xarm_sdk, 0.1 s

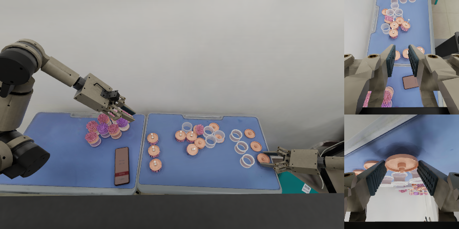R 352 -413 25, 35 62 -70, -86 50 0, 50. L 426 144 254, 0 -60 -80, -100 1 -1, 21. Base. Head 0 53. Camera 78 0 721, 60 -1 -80, -1 -100 0
right.set_servo_cartesian([352.1, -412.8, 25.2, 179.6, 45.2, -120.4])
right.set_gripper_position(562)
left.set_servo_cartesian([425.8, 144.3, 253.8, -179.4, -36.7, -90.7])
left.set_gripper_position(234)
base.move(0.0, 0.0, 0.0)
head.move(0.0, 52.7)

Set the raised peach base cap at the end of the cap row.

right.set_servo_cartesian([352.5, -412.9, 22.9, 179.6, 45.3, -120.4])
right.set_gripper_position(415)
left.set_servo_cartesian([425.6, 144.2, 253.9, -179.6, -36.7, -90.6])
left.set_gripper_position(243)
